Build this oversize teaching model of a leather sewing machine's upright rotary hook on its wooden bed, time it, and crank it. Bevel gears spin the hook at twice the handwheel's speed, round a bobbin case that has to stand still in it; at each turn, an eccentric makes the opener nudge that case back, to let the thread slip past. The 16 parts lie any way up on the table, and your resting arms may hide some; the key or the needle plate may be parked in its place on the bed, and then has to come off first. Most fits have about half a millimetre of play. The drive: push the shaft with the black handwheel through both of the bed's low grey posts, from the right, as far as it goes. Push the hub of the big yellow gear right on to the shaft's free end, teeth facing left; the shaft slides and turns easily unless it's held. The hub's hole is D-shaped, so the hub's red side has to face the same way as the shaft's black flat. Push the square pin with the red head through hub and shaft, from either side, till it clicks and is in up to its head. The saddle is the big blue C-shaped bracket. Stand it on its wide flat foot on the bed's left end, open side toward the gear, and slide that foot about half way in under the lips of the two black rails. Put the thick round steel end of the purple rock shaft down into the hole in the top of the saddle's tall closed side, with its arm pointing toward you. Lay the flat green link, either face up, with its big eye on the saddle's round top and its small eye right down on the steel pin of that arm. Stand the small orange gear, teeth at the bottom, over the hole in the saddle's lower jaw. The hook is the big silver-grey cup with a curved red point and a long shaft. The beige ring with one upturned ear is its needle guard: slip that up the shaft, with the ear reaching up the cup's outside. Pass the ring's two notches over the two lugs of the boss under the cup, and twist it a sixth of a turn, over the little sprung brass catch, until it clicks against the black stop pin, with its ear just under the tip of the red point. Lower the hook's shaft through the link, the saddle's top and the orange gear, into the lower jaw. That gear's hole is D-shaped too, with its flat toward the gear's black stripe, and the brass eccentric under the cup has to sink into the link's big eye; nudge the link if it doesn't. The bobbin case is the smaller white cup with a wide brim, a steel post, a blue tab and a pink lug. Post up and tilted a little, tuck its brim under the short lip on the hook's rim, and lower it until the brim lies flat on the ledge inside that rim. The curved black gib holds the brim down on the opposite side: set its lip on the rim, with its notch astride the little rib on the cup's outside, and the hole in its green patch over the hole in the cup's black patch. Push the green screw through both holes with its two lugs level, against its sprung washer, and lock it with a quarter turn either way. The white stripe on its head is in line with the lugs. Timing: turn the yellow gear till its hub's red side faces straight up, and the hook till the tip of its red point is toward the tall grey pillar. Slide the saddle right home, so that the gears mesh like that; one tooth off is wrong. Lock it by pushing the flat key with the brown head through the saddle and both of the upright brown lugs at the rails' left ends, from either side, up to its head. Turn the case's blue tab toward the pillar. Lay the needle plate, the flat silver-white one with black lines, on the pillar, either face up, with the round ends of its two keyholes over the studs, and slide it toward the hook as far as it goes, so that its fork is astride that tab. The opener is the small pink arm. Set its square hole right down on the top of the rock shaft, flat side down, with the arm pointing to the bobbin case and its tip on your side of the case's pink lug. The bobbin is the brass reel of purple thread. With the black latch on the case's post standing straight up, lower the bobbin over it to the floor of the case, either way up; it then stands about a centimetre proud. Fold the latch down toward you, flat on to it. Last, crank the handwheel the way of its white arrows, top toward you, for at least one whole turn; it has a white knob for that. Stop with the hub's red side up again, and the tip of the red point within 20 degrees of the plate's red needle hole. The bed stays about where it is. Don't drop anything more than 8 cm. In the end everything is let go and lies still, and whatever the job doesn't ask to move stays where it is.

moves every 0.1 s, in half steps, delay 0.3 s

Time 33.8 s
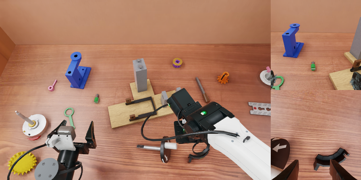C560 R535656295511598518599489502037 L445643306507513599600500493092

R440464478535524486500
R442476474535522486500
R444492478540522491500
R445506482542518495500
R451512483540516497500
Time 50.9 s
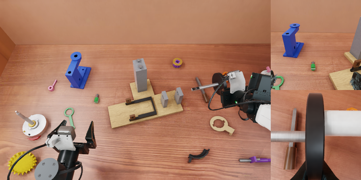C560 R580668344486572568598499521013 L445643306507513599600500493092

R468494500506492504490
R468494500506494506490
R476490500506496506490
R482488501504498506490
R486484501504498504490
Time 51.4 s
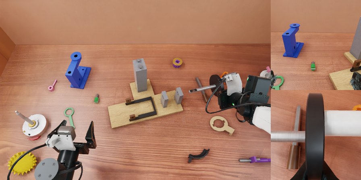C560 R578671343485572568597499523013 L445643306507513599600500493092

R486484503506496504490
R486482503506496504490
R484482503506496504490
R484482503506496504490
R484484503506496504490
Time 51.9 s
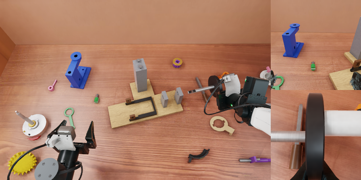C560 R577671343485572568597499522013 L445643306507513599600500493092

R486484503506496504490
R486482503506496506490
R486482503506496506490
R486482503506496504490
R486482503506496504490
R486482503506496506490
R486482503506496506490
R486482503506496504490
R486482503506496506490
R486482503506496506490
R486482503506496504490
R486484503506496506490
R486482503506496506490
R486482503506496506490
R486482503506496504490
R486482503506496506490
R486482503506496506490
R488488501504498504490
R492494501502498502490
R492494501
R490490503
R488486503504498504490
R488482503506496504490
R488484503506496504490
R488484503506496504490
R486484503506496504490
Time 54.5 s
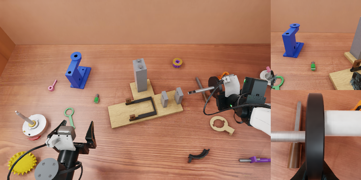C560 R577673343486573567598499522013 L445643306507513599600500493092

R486484503506496504490
R488484503506496504490
R488482503506496504490
R486482503506496504490
R486480503506496504490
R484478503506496506490
R484474505508494505490
R482472505508494505490
R482472505508494505490
R482472505508494505490
R482472505508494505490
R482472505508494505490
R484472505508496505490
R488474505508496503490
R492478503506498504490
R496480502506500502490
R496480502
R498482502
R498480504506500500490
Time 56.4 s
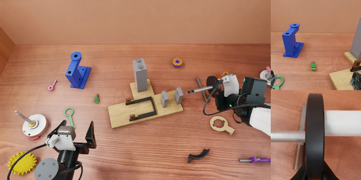C560 R576672343483572568597501524013 L445643306507513599600500493092

R500480504506500500490
R500480504
R500480504506500500490
R500480504506500500490
R498480504
R498484504
R498490502
R498496500
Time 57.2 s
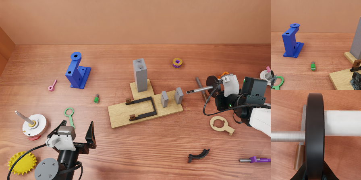C560 R575670343483571569597500523013 L445643306507513599600500493092

hold
hold
R498496500
R498496500
R500496502
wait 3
R490492499
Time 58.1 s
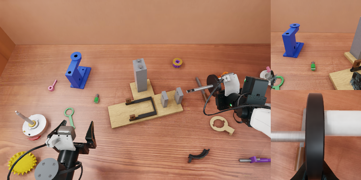C560 R575669343483570569597500524013 L445643306507513599600500493092

R482486495498500498490
R480488493
R485496493
R495504492496504498490
R499510492494506498490
R502510494496504498490
R504508494496504496490
R506508494496504496490
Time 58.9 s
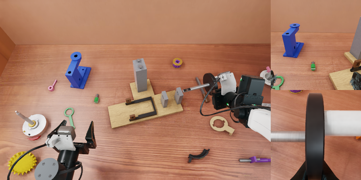C560 R571667343481569570597501525013 L445643306507513599600500493092

R506506496496504496490
R506506496
R506506496
R506506496
R506506496
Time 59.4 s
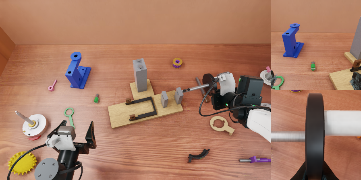C560 R570667343482569570597501525013 L445643306507513599600500493092

R506504498
R504502500
hold
hold
hold
hold
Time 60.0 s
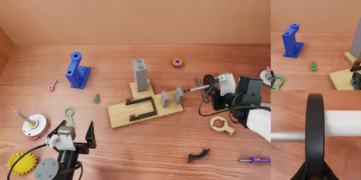C560 R571668342484571569597500524013 L445643306507513599600500493092

R498500500
R496500500
R494500498
R494502498
R496502498
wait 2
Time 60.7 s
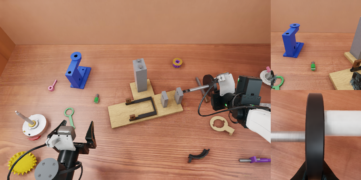C560 R570668342483571568597500524013 L445643306507513599600500493092

hold
hold
hold
hold
hold
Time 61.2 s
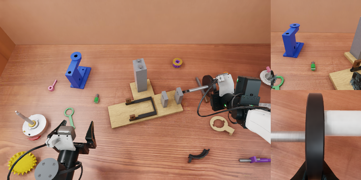C560 R570668342483572568597500524013 L445643306507513599600500493092

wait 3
R498500500
R494498500
R492498499
R492498499
R494500498
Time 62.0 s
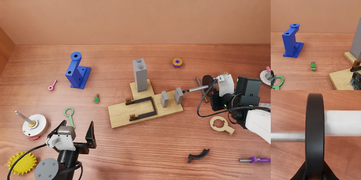C560 R570668342484571568597500524013 L445643306507513599600500493092

R494500498
hold
hold
hold
hold
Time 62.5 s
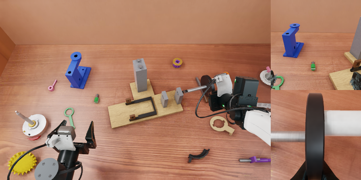C560 R568668341483571568597500524013 L445643306507513599600500493092

hold
R494502498500498502490
R488502497500496502490
R484502497500494504490
R480500495500492504490
R478500495500492506490
R480500495498492506490
R476502494498492504490
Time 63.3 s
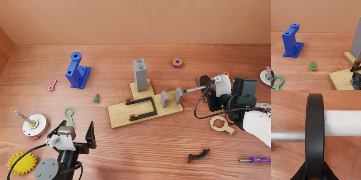C560 R567668341483571569597500524013 L445643306507513599600500493092

R472500494498494504490
R469500492498494504490
R475500492498494504490
R479500491500496504490
R475500492500494504490
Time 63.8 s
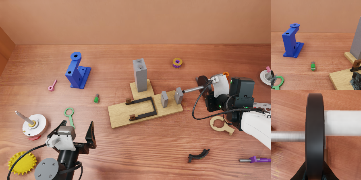C560 R564668341482571568597500525013 L445643306507513599600500493092

R471500492498494504490
R473500492498494504490
R473500492498494504490
R473500492498494504490
R469500492500494504490
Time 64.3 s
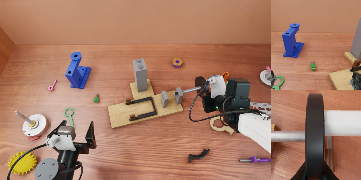C560 R561668340482571568597500525013 L445643306507513599600500493092

R469500492500492506490
R473500492498494504490
R473500492498494504490
R469498492498494504490
R475498492498496504490
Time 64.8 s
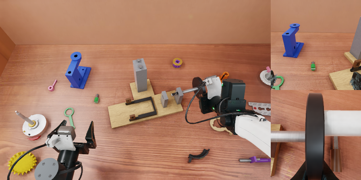C560 R559668340482571569597500525013 L445643306507513599600500493092

R477498491498496504490
R477498491
R473498492500494504490
R473498492500494504490
R480498493500494504490
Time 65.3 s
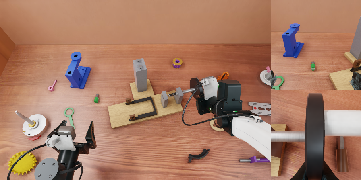C560 R556668339482571568597500525013 L445643306507513599600500493092

R484498495498494504490
R486498495498492504490
R486498495500492504490
R484498495500492504490
R484498495498492504490
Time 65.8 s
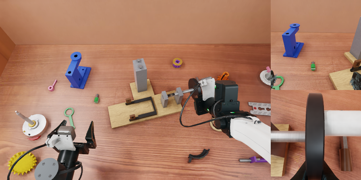C560 R555668338482571569597500525013 L445643306507513599600500493092

R484498495498492504490
R486498495500492504490
R486498495500492504490
R484498495498492504490
R484500495498496502490
R482500495500500500490
R484500495
R494502496
R496502498
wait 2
R496500498
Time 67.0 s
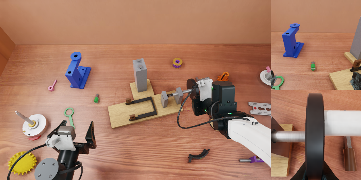C560 R553668338483571569597500524013 L445643306507513599600500493092

R494500498
R492500499
R492500499
R496500498
hold
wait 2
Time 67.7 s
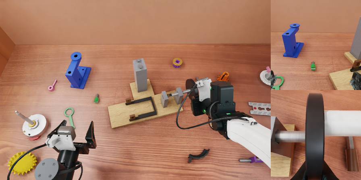C560 R551668338482571569597500525013 L445643306507513599600500493092

R492500497
R486500495498496502490
R482500495498494504490
R480500495498492504490
R474500494498490506490
R469500492498490506490
R467500490498490506490
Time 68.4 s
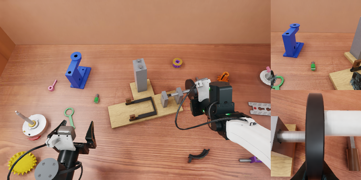C560 R551668337483571569597500524013 L445643306507513599600500493092

R465500490498490506490
R469500490498490504490
R467500490498490504490
R465500490498490504490
R463500488498490504490
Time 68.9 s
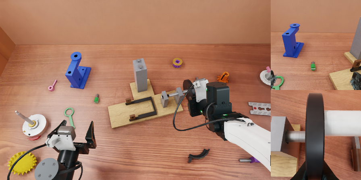C560 R548668337482571568597501525013 L444643306507513599600500493092

R467500490498490506490
R469500490498490506490
R467500490498490506490
R461500489498490504490
R461500491498490504490
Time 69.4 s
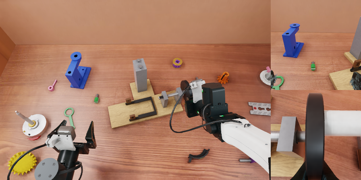C560 R546668336482571568597501525013 L444643306507513599600500493092

R463500490498490506490
R465498490498490506490
R463498488498490506490
R467498490498490506490
R471498492498490506490
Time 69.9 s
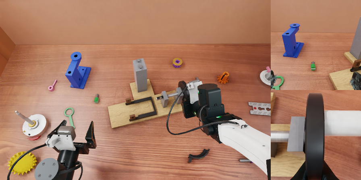C560 R543668336482571569597501525013 L444643306507513599600500493092

R471500492498490506490
R473500492498488506490
R473500492498488506490
R473500492498488506490
R471500492498488506490
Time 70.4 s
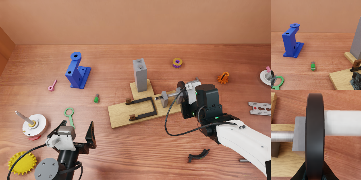C560 R542668335483571569597500524013 L444643306507513599600500493092

R471500492498488506490
R473500492498488506490
R473500492498488506490
R473500492498488506490
R480502493498492504490
R488504495498494502490
R494504496498496500490
R498506498498500500490
R504508500498502498490
R504508498
R502508498
R500504500500500500490
R498500500
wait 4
R504502500
R510504499498502498490
R512506499
R510504499
R510504499
R510504499
R510504499
R510504499
R510504499
R508504499
R506504500
R506504500
R506504500
R506504500
R506504500
R500502500
R494498500500498500490
R494498500
R496500500500500500520
R498500500500500500520
R498500500500500500515
hold
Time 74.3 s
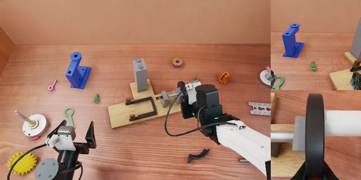C560 R542668335483570569597500524016 L444643306507513599600500493092

R500506500
R502506500
R502506500
R502506500
R502506500
R502506500
R502506500
R502506500
R502506500
R502504500
R500504500
R500504500
R500504500
R500504500
R500504500
R500504500
R498504500
R500504500
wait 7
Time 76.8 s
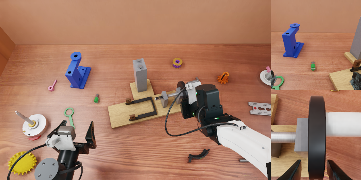C560 R542667335482570569597501524031 L444643306507513599600500493092

hold
R502492494 L484506493491488493495
R501486488 L467512488481478485495
R503480484 L453504483481468479493
R503468484 L449482483486462475495
R510450469506500502500 L443488482484456475492
R515440453 L441496482482454473495
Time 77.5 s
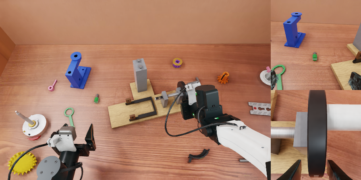C560 R542669334483572567597501524031 L442648304502524597600496499086

R514452463506502502500 L437498480482452475493
R507468484508502501500 L437498480484452475495
R505494490 L439496480486452477492
R505502490 L441498480486450477495
R505500492 L443498480487450479493
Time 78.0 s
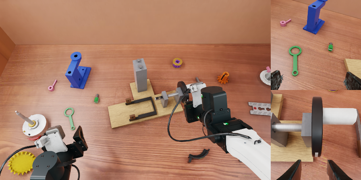C560 R543660329482570569597501524031 L432651300483541590595484526074

R505498492 L441498480487448479495
R505498492 L438498478489448481492
R505498492 L440498478489448483494
R505498492 L442498478489448485492
R505498492 L442498478489448485495
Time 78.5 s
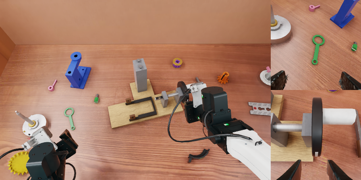C560 R543660328482570569597501524031 L422654295465557575581478555062

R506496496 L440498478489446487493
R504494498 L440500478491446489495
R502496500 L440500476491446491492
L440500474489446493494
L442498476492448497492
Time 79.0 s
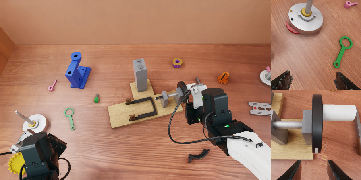C560 R543660327482570569597501524031 L412658291452569553558480579051

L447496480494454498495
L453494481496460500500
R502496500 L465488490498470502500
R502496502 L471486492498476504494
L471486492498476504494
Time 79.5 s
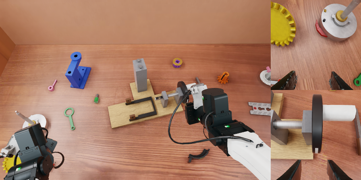C560 R544660327482570569597501524031 L403661286444577531532486594041

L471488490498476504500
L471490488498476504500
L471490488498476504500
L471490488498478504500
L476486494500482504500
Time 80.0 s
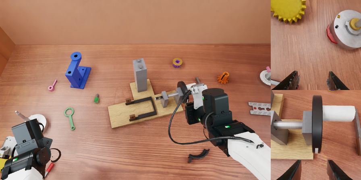C560 R544660327482570569597501524031 L400662285442578521521489597035

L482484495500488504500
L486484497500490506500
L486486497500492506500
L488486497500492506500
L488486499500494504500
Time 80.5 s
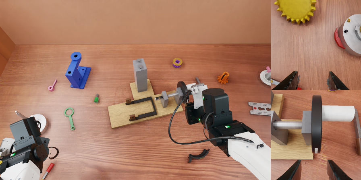C560 R544660327482570569597501524031 L398663284441579516514491599035

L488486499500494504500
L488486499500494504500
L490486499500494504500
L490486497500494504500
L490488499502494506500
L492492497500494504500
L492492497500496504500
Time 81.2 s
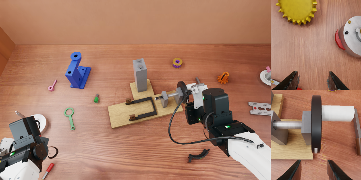C560 R544660327482570569597501524031 L398662284441579515514491599035

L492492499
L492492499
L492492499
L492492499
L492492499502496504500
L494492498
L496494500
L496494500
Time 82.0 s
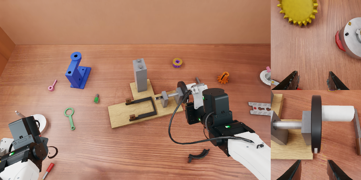C560 R544660327482570569597501524031 L397662283440579515512491599035

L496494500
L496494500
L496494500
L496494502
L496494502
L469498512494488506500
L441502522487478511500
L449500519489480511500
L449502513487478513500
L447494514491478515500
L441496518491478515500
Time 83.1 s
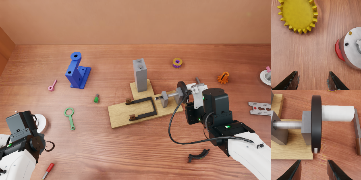C560 R544660327482570569597501524031 L391663286437578505506498600035

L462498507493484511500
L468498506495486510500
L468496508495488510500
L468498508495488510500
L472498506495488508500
